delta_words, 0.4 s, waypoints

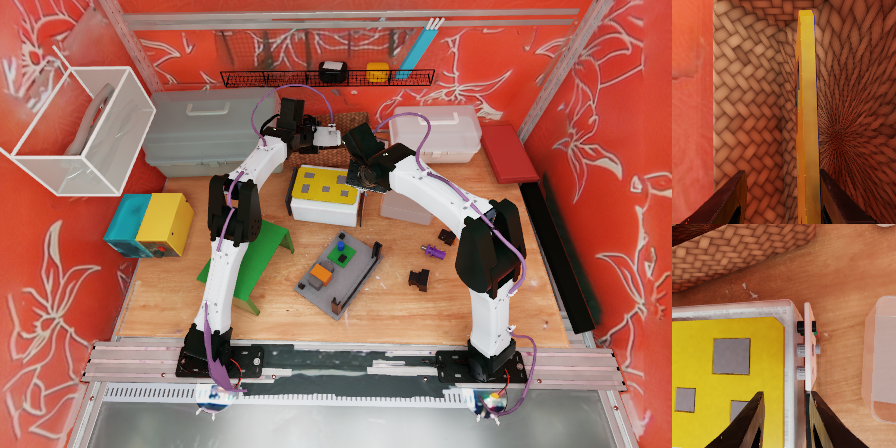R 59 701 555, -8 83 56, 97 19 -15, 24. L -58 751 767, 46 60 66, 4 72 -69, 35. Camera 845, -2 86 51, 100 2 0

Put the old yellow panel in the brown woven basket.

R right 1 down 3 away 1 close 24 L up 5 near 3 tipnear 1 open 1
